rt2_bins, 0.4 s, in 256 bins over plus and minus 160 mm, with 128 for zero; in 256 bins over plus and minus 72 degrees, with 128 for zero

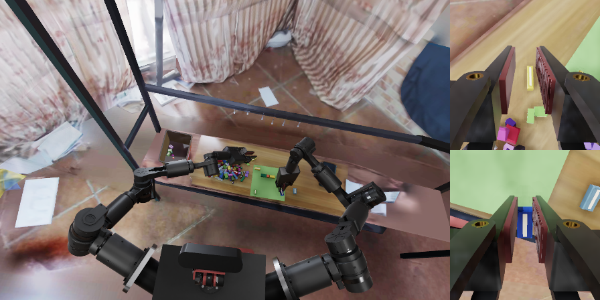R 424 -307 67, -7 -3 -100, 25 -97 1, 14. L 612 -142 64, 41 -63 -66, -84 -54 -2, 20. Camera -89 -27 1435, 46 3 -89, 10 -99 2

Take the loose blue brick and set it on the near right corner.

0 126 127 111 128 128 128 221 125 129 115 128 128 128 197
